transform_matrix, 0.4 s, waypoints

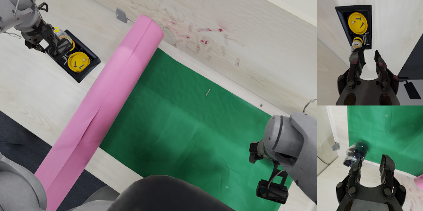R 411 -156 195, 0 -12 -99, -31 95 -12, 53. L 346 604 150, 0 0 -100, -99 17 0, 25. Camera 175 44 1019, 23 15 -96, 56 -83 0
right matrix: -0.952 -0.305 -0.001 0.411 -0.303 0.945 -0.123 -0.156 0.039 -0.117 -0.992 0.195; gripper: 0.053
left matrix: -0.172 -0.985 0.002 0.346 -0.985 0.172 -0.002 0.604 0.001 -0.002 -1.000 0.150; gripper: 0.025

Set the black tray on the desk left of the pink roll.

done
